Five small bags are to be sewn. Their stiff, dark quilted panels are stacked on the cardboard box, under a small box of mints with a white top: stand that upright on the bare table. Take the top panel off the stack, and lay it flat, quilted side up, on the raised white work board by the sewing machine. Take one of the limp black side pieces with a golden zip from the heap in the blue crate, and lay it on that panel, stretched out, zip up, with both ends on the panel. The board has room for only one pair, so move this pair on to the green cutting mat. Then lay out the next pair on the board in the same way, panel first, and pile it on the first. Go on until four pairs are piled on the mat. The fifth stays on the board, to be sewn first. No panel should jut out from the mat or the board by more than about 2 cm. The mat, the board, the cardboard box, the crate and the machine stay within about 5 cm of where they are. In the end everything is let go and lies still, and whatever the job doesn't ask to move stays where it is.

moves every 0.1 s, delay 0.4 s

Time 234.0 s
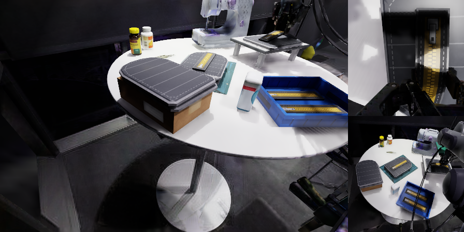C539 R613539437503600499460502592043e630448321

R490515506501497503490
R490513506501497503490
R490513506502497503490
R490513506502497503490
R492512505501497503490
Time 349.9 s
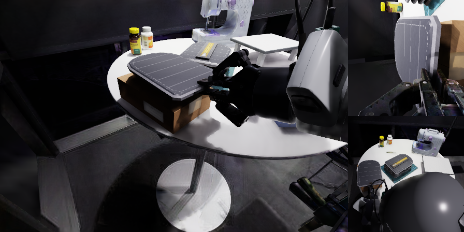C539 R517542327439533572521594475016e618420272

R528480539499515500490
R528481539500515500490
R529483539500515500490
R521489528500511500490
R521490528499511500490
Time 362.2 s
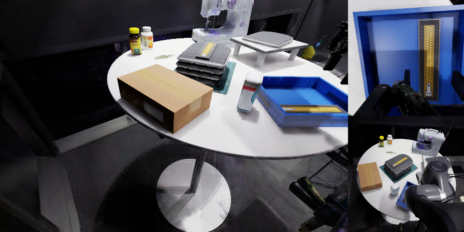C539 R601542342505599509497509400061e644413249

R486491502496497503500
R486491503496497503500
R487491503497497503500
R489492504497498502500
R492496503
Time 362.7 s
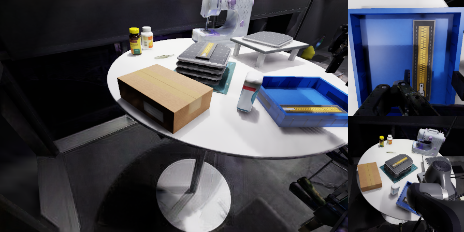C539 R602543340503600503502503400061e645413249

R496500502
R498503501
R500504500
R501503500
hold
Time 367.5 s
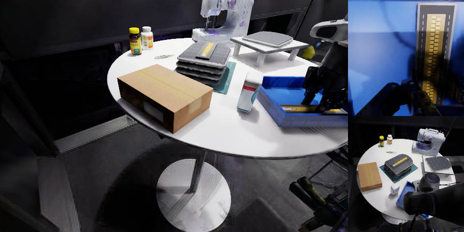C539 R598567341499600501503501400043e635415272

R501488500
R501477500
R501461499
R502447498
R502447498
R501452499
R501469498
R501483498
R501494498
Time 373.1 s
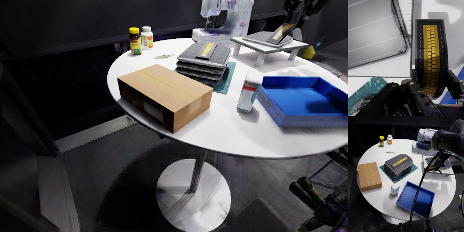C539 R604527409498600501543501410043e633425297

R505501544499493499490
R506501550500492499490
R505502541500494499490
R507506543500493499490
R508508546500491499490
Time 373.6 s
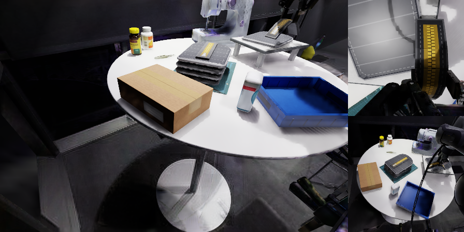C539 R607525422499600500551501414043e632432307

R508509548500490499490
R509516546500490499490
R509523542500489499490
R507530532500492499490
R506532523501496499490
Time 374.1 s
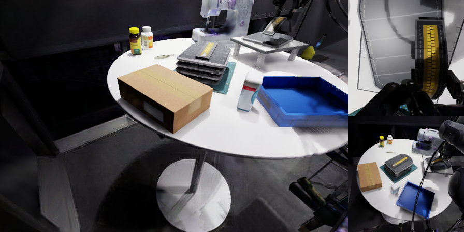C539 R608526436499600500559500420043e632444318

R504525515
R504520510
R503514509
R503513508
R504512508
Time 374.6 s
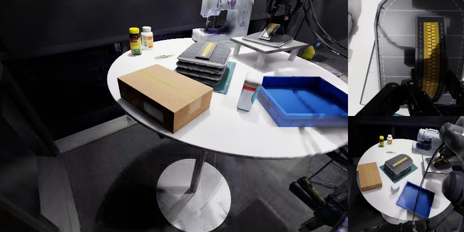C539 R610535446500600498568499427043e632459328

R504511507
R504512506
R504512505
R504512505
R504512504
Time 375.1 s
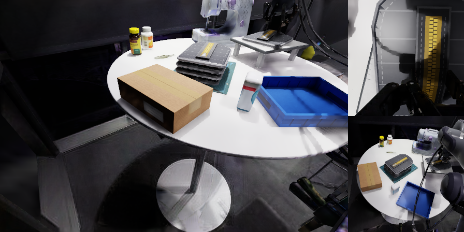C539 R610540446500600498568499427043e632462330

R504509504
R504506503
R504504503
R504503503e499499499
R504503503
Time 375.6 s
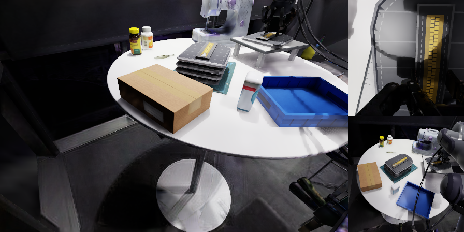C539 R610543447500600498568499427043e632464330

R504503503
R502502501
R500501500
hold
hold
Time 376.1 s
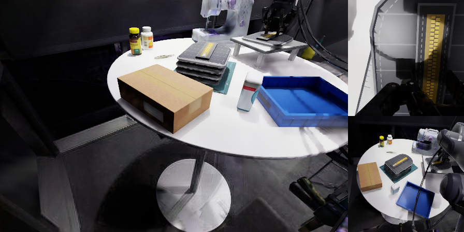C539 R611544448500600499568499427043e632464330

hold
hold
hold
hold
hold
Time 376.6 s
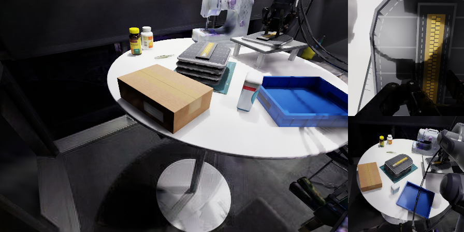C539 R611545448500600500568500427043e632464330

hold
R500500498499500500515
R500500498499500500515
R500500498499500500515
R500499499499500500509
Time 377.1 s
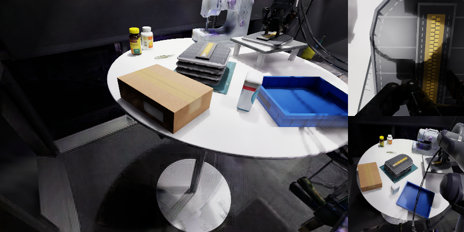C539 R611545448500600500568500426043e632463330

R500498500
R500497500
R500497500
R500497501
R500498502
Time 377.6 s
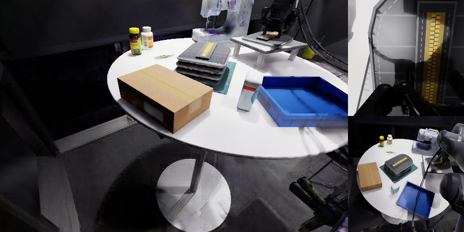C539 R611545448500600500568500426059e632463330

R500499502
R500500502
R500492502
R500483502
R501474498
R501468494
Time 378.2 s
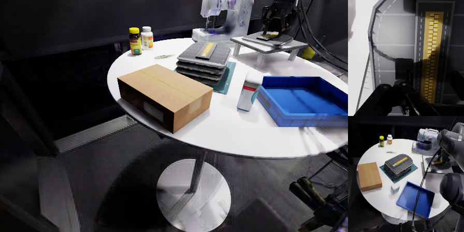C539 R611544447500600499568499426059e632463330

R504464479500500500529
R507461465500500500529
R511460450499500500526
R513460440500500500516
R514463437500500500507
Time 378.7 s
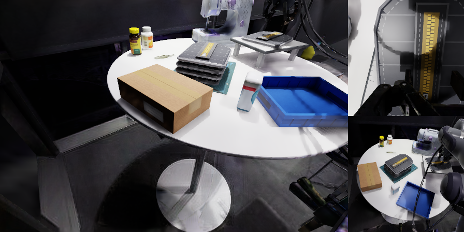C539 R610537447500600500568500427060e632460328

R514467436
R512476444
R510484454
R507495469
R504502482
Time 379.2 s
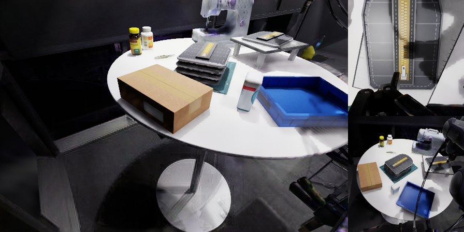C539 R613521434500600499567499426088e634442317

R503506491
R501506496503499500500
R501505498503499500500
R501503499503499500500
R500501498
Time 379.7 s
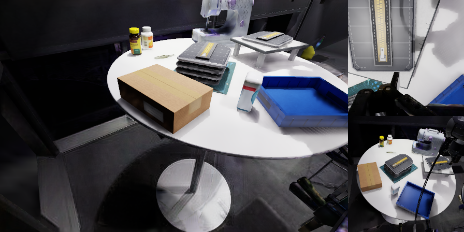C539 R616514422500600497567498426088e636430306

R500500498
hold
hold
hold
hold
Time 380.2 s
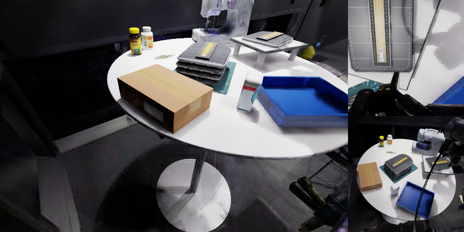C539 R616516421499600499568500426088e636429304

hold
R501501502
R501501502
R501501502
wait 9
R500499502
R500499502
R500499502
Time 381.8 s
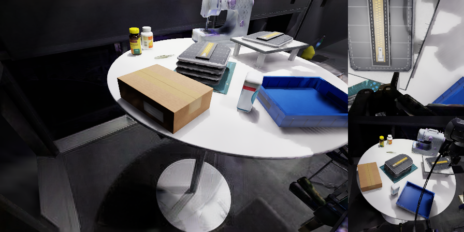C539 R616516420500600500568500427088e637428303

R500499501
hold
hold
hold
hold
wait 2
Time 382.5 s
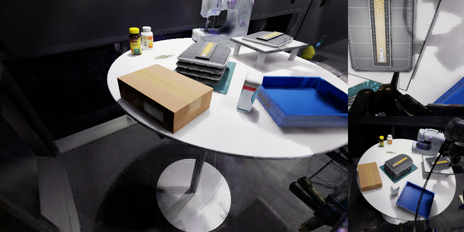C539 R616515421500600500568500427088e637429303

hold
hold
hold
hold
hold
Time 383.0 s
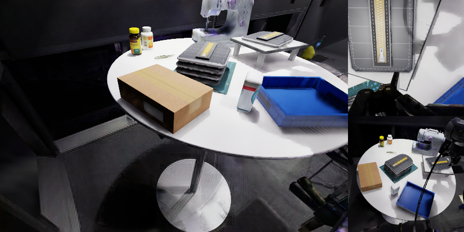C539 R616515421500600500568500427088e636429304

hold
hold
hold
hold
hold
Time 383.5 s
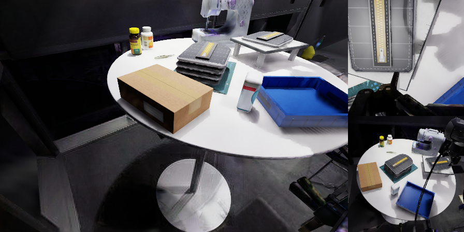C539 R616515421500600500568500427088e636429304

done
